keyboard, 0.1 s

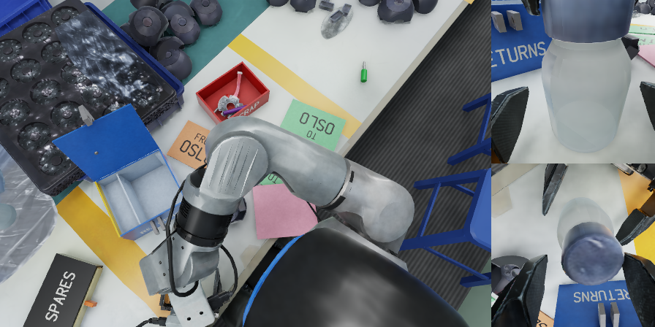R -99 592 -7, 1 100 0, -92 1 -39, 54. L -101 655 -15, 9 3 100, 100 0 -9, 81. Camera 690, 0 95 31, 100 0 0

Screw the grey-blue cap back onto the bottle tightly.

R> r5 L> a1 r3 s5
